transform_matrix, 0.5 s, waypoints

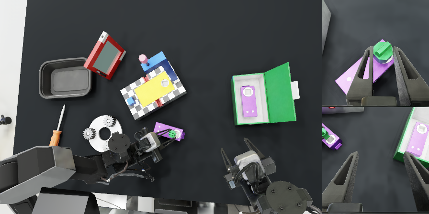R 261 -258 176, 74 35 -58, 43 -90 0, 55. L 284 -74 61, 43 -75 -51, -86 -50 1, 23. Camera 299 -196 730, 11 22 -97, 2 -97 -22
right matrix: 0.522 0.431 0.736 0.261 0.248 -0.902 0.353 -0.258 0.816 -0.002 -0.578 0.176; gripper: 0.055
left matrix: 0.262 -0.864 0.430 0.284 -0.436 -0.503 -0.746 -0.074 0.861 0.008 -0.508 0.061; gripper: 0.023

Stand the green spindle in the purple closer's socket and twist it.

right matrix: 0.522 0.431 0.736 0.261 0.249 -0.902 0.352 -0.258 0.816 -0.001 -0.578 0.176; gripper: 0.056
left matrix: 0.257 -0.866 0.430 0.284 -0.435 -0.501 -0.749 -0.079 0.863 0.005 -0.505 0.057; gripper: 0.000
